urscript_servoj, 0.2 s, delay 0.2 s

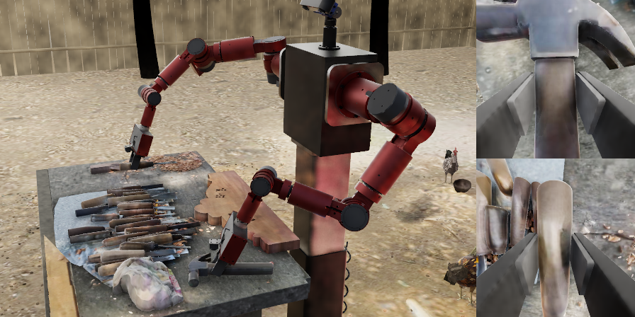R joints -11 61 135 43 -58 30 7, 584 -451 102, 34 1 -94, 1 -100 0, 29. L joints 54 92 -58 -76 -12 82 -13, 485 297 46, 41 -15 -90, -34 -94 0, 36. Camera 910 1612 876, -33 -88 -34, -94 35 0
servoj([-0.1924, 1.0701, 2.3508, 0.7554, -1.0042, 0.5202, 0.1171]) # right
rq_move(159) # right
servoj([0.9469, 1.6042, -1.0039, -1.3320, -0.2048, 1.4385, -0.2343]) # left
rq_move(136) # left

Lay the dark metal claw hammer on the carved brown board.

rq_move(255) # right
servoj([0.9522, 1.6059, -1.0052, -1.4310, -0.1970, 1.5273, -0.2544]) # left
rq_move(255) # left
